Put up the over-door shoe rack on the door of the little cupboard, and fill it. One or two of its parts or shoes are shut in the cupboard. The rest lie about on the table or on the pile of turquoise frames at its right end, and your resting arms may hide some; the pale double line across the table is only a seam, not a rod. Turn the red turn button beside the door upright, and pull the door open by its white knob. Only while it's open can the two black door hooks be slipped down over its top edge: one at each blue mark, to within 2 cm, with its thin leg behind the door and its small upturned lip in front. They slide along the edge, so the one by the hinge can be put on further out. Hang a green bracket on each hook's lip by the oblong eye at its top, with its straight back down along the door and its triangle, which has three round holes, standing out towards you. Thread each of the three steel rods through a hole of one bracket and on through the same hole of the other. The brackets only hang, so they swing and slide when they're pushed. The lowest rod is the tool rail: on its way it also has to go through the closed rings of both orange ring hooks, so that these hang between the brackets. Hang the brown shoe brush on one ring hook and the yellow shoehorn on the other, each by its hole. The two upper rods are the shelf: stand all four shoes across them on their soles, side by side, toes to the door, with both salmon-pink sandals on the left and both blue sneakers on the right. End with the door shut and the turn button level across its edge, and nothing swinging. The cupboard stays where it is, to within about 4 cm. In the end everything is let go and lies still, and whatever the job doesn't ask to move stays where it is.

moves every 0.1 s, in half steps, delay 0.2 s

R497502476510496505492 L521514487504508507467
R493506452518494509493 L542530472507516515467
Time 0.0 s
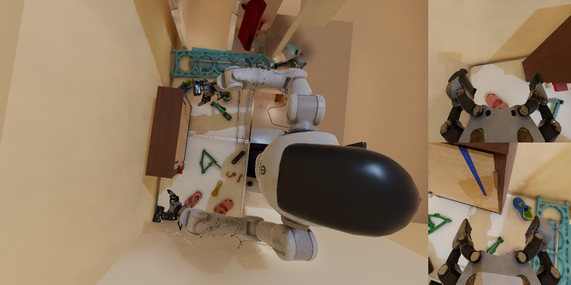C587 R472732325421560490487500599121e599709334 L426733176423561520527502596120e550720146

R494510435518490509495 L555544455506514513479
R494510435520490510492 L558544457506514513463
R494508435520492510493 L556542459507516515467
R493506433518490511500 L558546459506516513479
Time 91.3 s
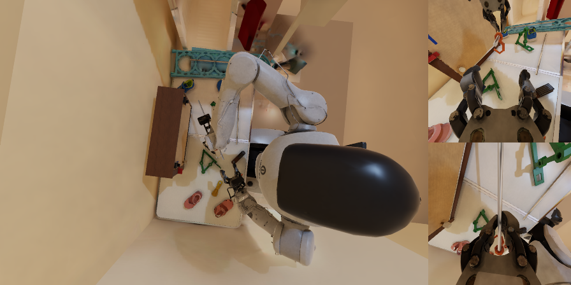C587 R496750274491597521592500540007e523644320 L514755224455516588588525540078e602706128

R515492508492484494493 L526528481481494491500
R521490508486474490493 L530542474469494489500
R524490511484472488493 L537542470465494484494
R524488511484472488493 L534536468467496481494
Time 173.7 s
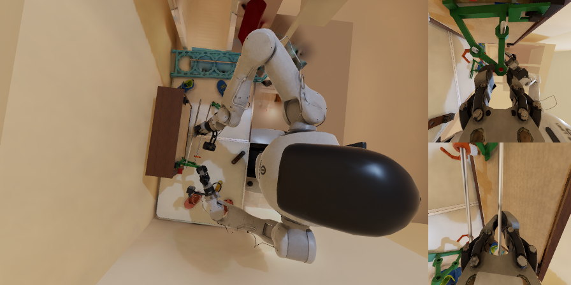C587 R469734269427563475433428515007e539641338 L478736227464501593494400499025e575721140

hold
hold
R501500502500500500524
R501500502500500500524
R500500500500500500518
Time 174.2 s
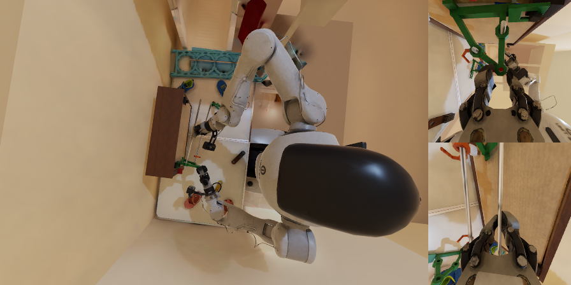C587 R469734269427563475433428516009e539641338 L478736227464501593494400499025e575721140

hold
hold
hold
hold
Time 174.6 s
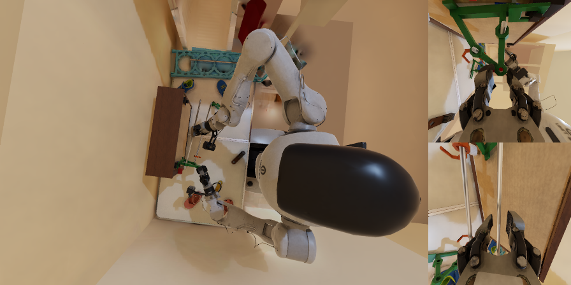C587 R469734269427563475433428516029e541641339 L478736227464501593494400499025e575721140

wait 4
R535474518499502498500
R569450539497504497500
R563466553491510492500
R541492563488514487500
R533506565487516485500e599532548
R520502542491512492500e567528531
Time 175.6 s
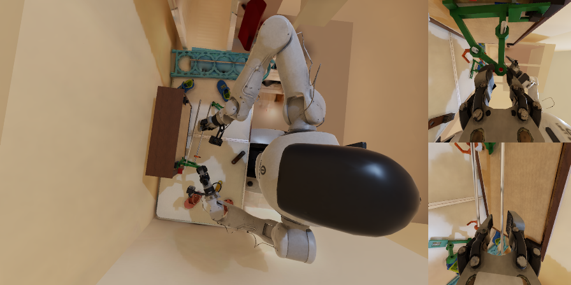C587 R480729278429566476430432521029e554639347 L478736227464501593494400499025e575721140

R520502542489512493500
R528508554488512487500
R529510564485516486500
R511500541491512492500
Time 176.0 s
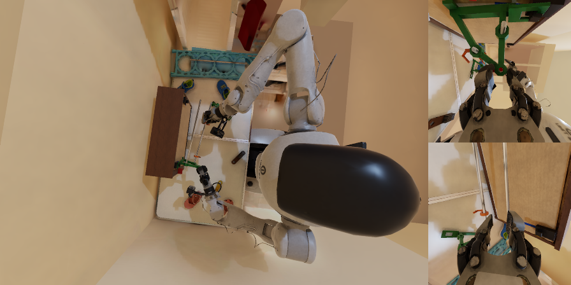C587 R486731288433571477426440532029e569644354 L478736227464501593494400499025e575721140

R509498541491514492500e558530505
R522504556489514487500e537468497
R521504567488518487500
R521500579491518486500
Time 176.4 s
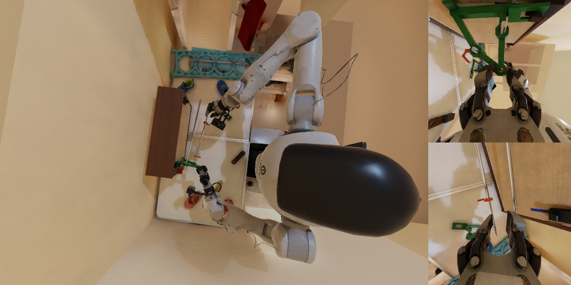C587 R491733297438575476424451543029e584649356 L478736227464501593494400499025e575721140

R526502576490518482500
R522500569493516483500
R520498569492516482500e498446480
R520496571491516480500e495448478
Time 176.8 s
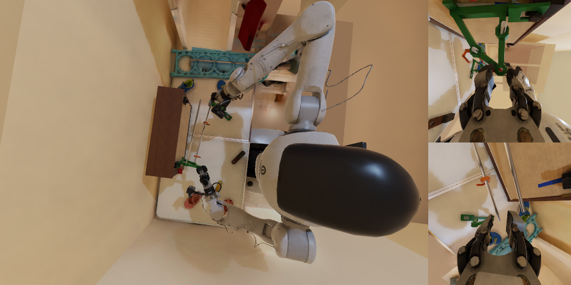C587 R496734311445580477425465556029e586635353 L478736227464501593494400499025e575721140

R519498565494514481500
R518494564494516481500
R517488568493518479500
R513490561495514483500
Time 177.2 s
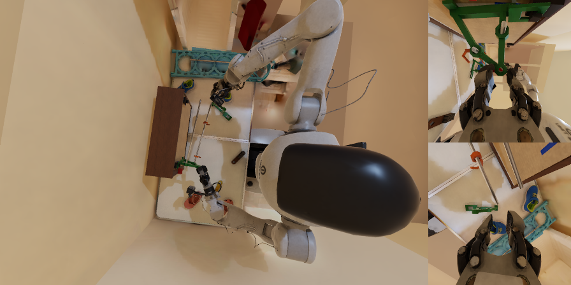C587 R500733324455586476427480566029e586627350 L478736227464501593494400499025e575721140

R510488560494514481500
R515486567494516475500e475476487
R509488556496514482500e473478488
R512490557498514480500
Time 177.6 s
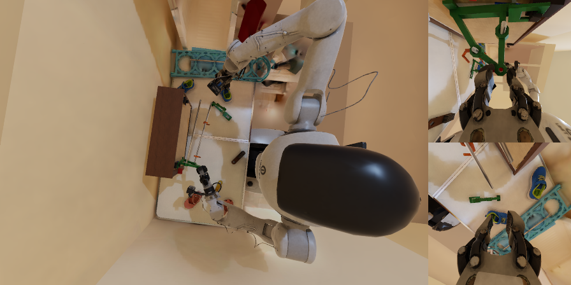C587 R503731336466591475433495574029e584624348 L478736227464501593494400499025e575721140

R518486564493516473500
R507486556498512482500
R507494556499516484500
R514498563497520478500
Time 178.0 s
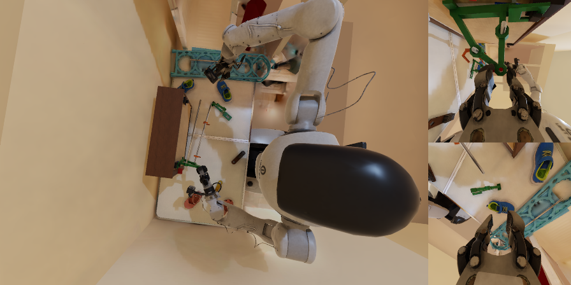C587 R505728348477594474442508581029e578620346 L478736227464501593494400499025e575721140

R510498558500516481500
R507508556503520484500
R510518564503526484500
R511518553505520488500e484522509
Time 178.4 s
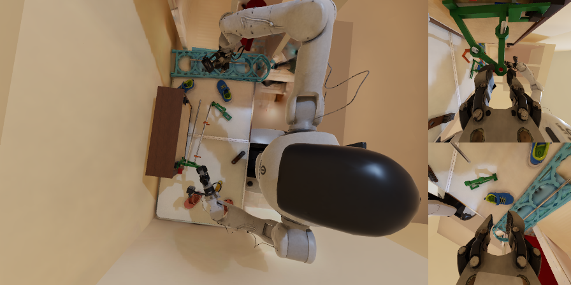C587 R507727359486596475454516587029e572620345 L478736227464501593494400499025e575721140

R509528548508520491500e496526514
R502540547511528496500
R505534536510522497500
R504542526511520501500
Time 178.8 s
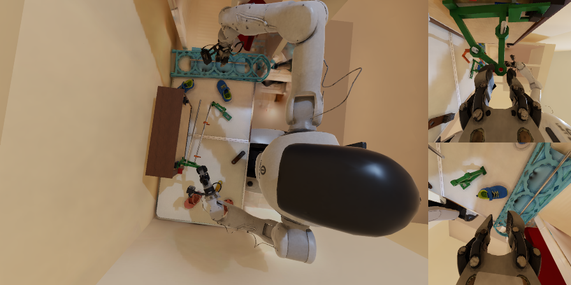C587 R508731370489598482471514595029e568624346 L478736227464501593494400499025e575721140

R500556534518526505500
R507546517511516501500
R508548512511514503500
R499560523519522509500
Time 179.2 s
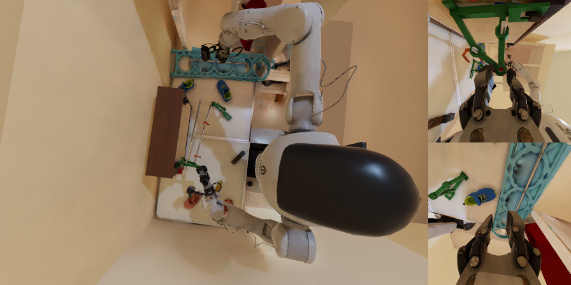C587 R507740378486599495487503599029e566627347 L478736227464501593494400499025e575721140

R505550509512516505500
R506550511512512505500
R500558525518518509500
R509558514513514507500e505540517
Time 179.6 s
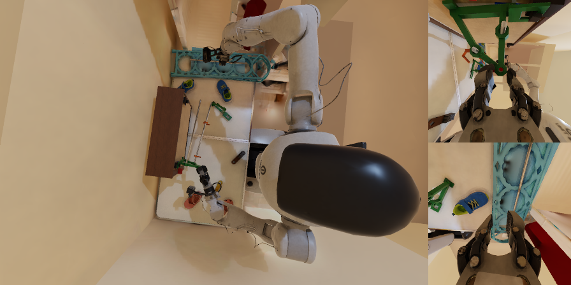C587 R507749382481598509500491600029e566631349 L478736227464501593494400499025e575721140

R510554518511510507500e510542518
R505556530514510512500
R511560536514510512500
R512542519508506506500
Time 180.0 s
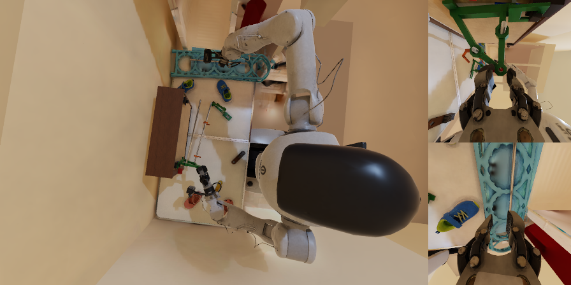C587 R507759388475594522511480597029e566638351 L478736227464501593494400499025e575721140

R513530521504498505500
R509522529502492508500
R518524530504494505500
R514520523504496505500
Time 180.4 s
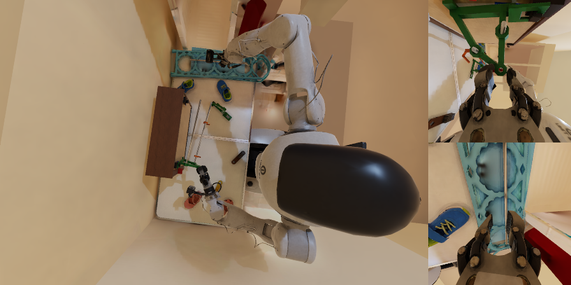C587 R509767393469591528514475596029e567645353 L478736227464501593494400499025e575721140

R509516516501496504500
R509512514501496504500
R506510513
R508510512501498502500
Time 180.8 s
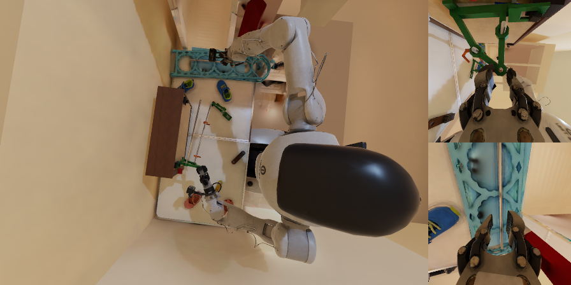C587 R511770398465589529511473596029e568649354 L478736227464501593494400499025e575721140

R506510513503498503500
R508510512
R506508506501498502500
R503504503
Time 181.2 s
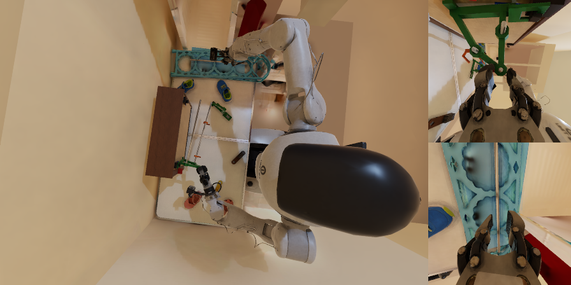C587 R512772401463588530510472595029e569651355 L478736227464501593494400499025e575721140

hold
hold
hold
hold
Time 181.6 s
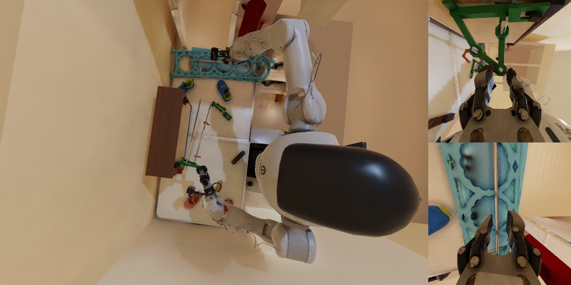C587 R512772401462588530510472596029e569652355 L478736227464501593494400499025e575721140

hold
R495520504
R489536506
R495540506
R497534505
R499522503
R498518501
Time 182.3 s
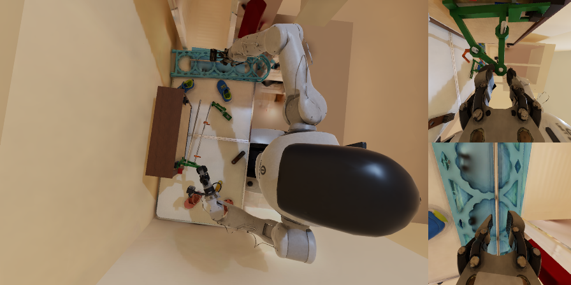C587 R510778402461587529510472596029e566657354 L478736227464501593494400499025e575721140

R498516501
R498516501
R500516500
R498516501
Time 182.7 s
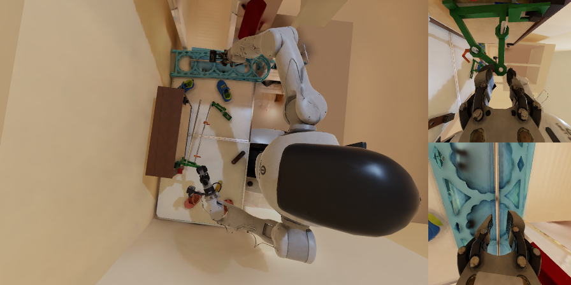C587 R510782403462588529510472596029e563661353 L478736227464501593494400499025e575721140

R498516501
R500510500
R499506498
R499502498
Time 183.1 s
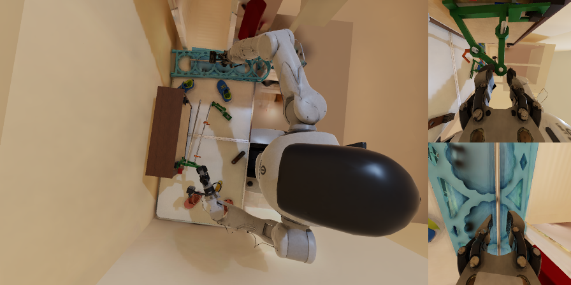C587 R510785403462588529510472596029e561663353 L478736227464501593494400499025e575721140

hold
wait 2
R497504499
R497510499499500498500
R500514500
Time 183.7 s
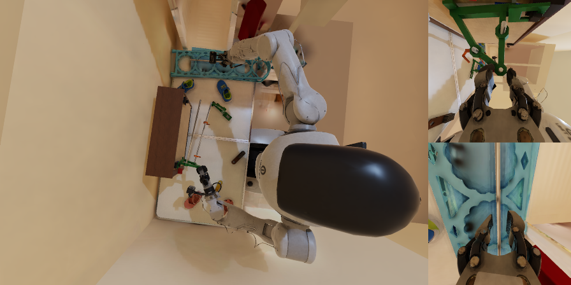C587 R510785403462588529510472596029e560664352 L478736227464501593494400499025e575721140

R501514502
R502510499
hold
hold
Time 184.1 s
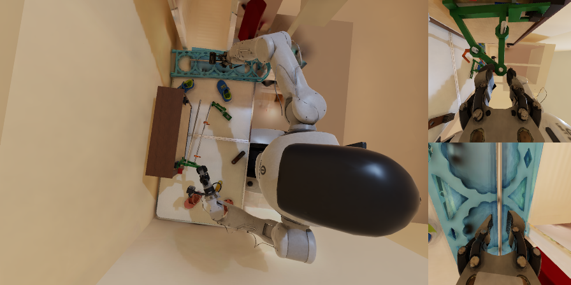C587 R510787403463588529509472596029e559666352 L478736227464501593494400499025e575721140

hold
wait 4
R500500500500500500470
R500500500500500500470
R500500500500500500483
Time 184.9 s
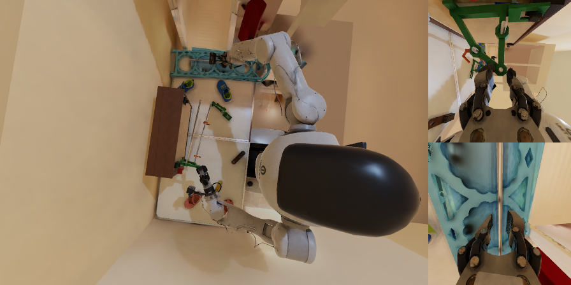C587 R510788403463588529509472596023e559666352 L478736227464501593494400499025e575721140

R500500500500500500493
R500500500500500500493
R500500500500500500493
R500474500
R500450500
R497436503
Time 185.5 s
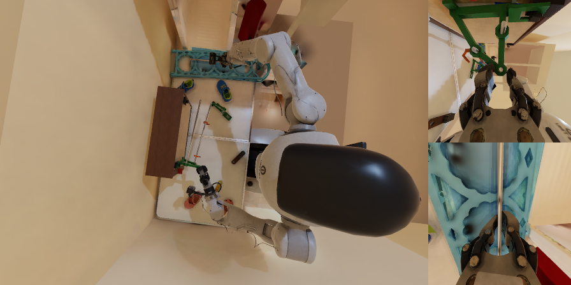C587 R510787403463588529509472596007e559665352 L478736227464501593494400499025e575721140

R494434502
R494458502
R494484502e521494506
Re514504504
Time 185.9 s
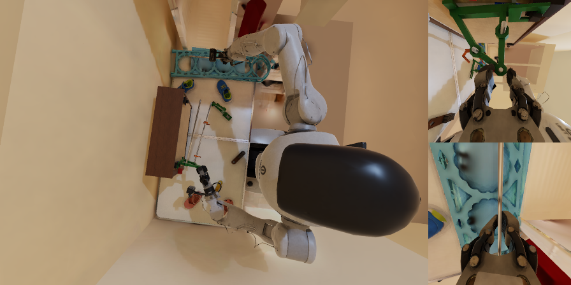C587 R510776403463588529509472596007e565657354 L478736227464501593494400499025e575721140

hold
hold
hold
hold
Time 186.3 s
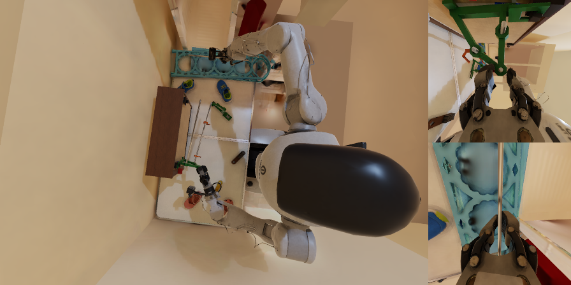C587 R509775403462588529509472596007e569655355 L478736227464501593494400499025e575721140

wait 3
R504470465499484503493
R507442431498470507493
R502426413495466512493
R498420413495464512493
R503420417497464509493
R508424420499464509493
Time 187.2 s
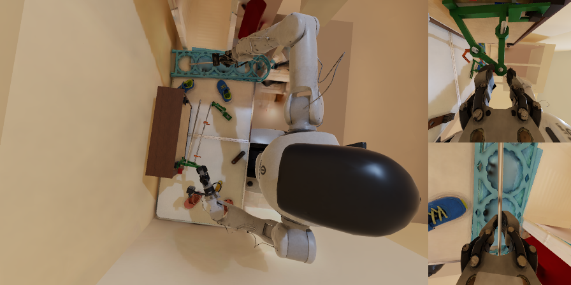C587 R511765389454587519490474596007e575645355 L478736227464501593494400499025e575721140

R511428417498464507493
R511428417498464507493
R506430414500464506493
R501434411500464506493
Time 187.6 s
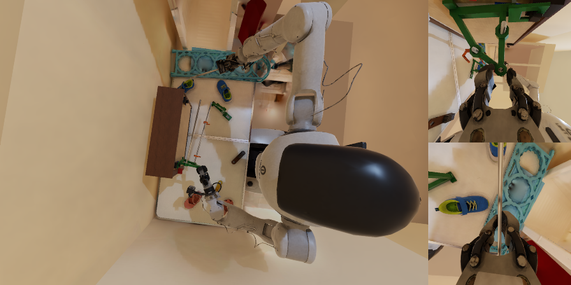C587 R513750372445583504467474590007e573627349 L478736227464501593494400499025e575721140

R494436408501464504493
R490440409501464504493e482440449
R485450419501470504493e482452455
R486464429504476499493
